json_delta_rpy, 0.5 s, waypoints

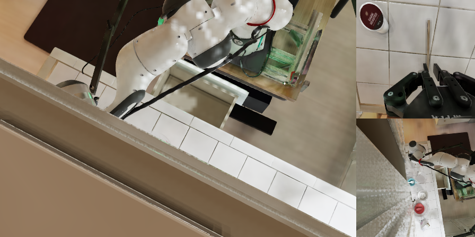R 585 -410 55, 0 0 -100, 100 3 0, 20. Camera 707 41 1516, -20 -9 -98, -39 92 0

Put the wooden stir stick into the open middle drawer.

{"arm": {"position": {"x": 2.5, "y": -2.0, "z": -24.4}, "rotation": {"roll": 0.0, "pitch": 0.0, "yaw": 1.5}, "grip": 0.32}}
